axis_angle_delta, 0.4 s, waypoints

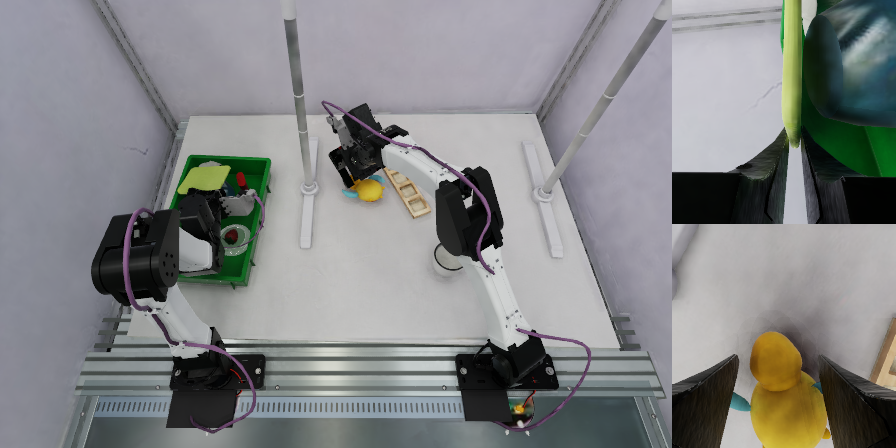R 494 0 44, 45 32 -83, 58 -82 0, 63. L 420 409 90, 94 24 -24, -21 -13 -97, 8. Camera -118 20 847, 50 3 -87, 0 -100 -4

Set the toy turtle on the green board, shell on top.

right position: 0.6 0.7 -1.6; rotation: -0.77 -0.64 -0.04 0.8; gripper: 6.4
left position: 0.1 0.0 -0.1; rotation: 0.09 -1.00 0.01 0.3; gripper: 2.8
